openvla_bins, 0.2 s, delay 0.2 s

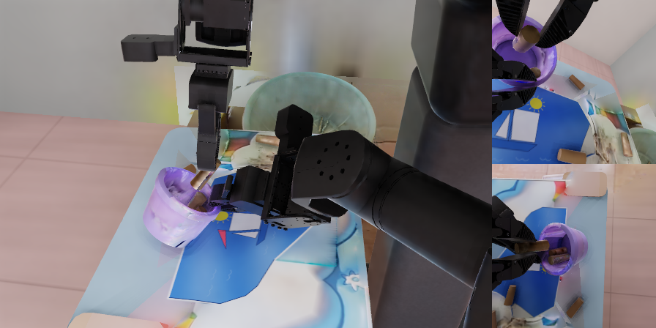R -59 -5 755, -8 88 47, 6 -47 88, 18. L -46 61 814, -57 15 81, 79 37 49, 7. Camera 587, 0 -81 -58

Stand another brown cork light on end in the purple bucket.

128 128 128 128 127 128 16 128 128 128 128 128 128 0
